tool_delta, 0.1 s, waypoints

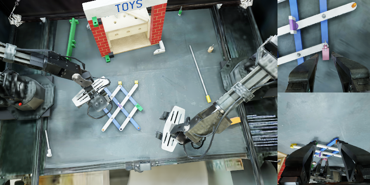R 71 744 118, -30 92 24, -34 13 -93, 42. L -173 790 221, 20 95 -25, -77 0 -64, 24. Camera 818, -1 95 32, 100 1 0

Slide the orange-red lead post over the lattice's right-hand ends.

R551484484499496478501 L499500500500500500502
